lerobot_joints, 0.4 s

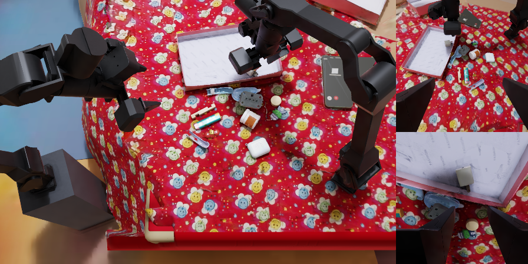R joints -13 110 92 -71 1 11, 293 -187 104, 3 0 -100, 45 -89 1, 40. L joints 2 70 74 -45 1 0, 131 87 285, 27 -70 -66, -93 -38 2, 86. Camera -217 -28 934, 35 2 -94, 0 -100 -2
{"right_j1.pos": -12.7, "right_j2.pos": 110.5, "right_j3.pos": 92.2, "right_j4.pos": -70.5, "right_j5.pos": 1.1, "right_j6.pos": 11.2, "right_grip.pos": 47, "left_j1.pos": 1.5, "left_j2.pos": 69.7, "left_j3.pos": 74.1, "left_j4.pos": -45.4, "left_j5.pos": 1.0, "left_j6.pos": -0.5, "left_grip.pos": 100}

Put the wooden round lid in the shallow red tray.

{"right_j1.pos": -12.6, "right_j2.pos": 105.2, "right_j3.pos": 88.7, "right_j4.pos": -72.3, "right_j5.pos": 1.2, "right_j6.pos": 16.9, "right_grip.pos": 51, "left_j1.pos": 1.5, "left_j2.pos": 69.7, "left_j3.pos": 74.1, "left_j4.pos": -45.4, "left_j5.pos": 1.0, "left_j6.pos": -0.5, "left_grip.pos": 100}
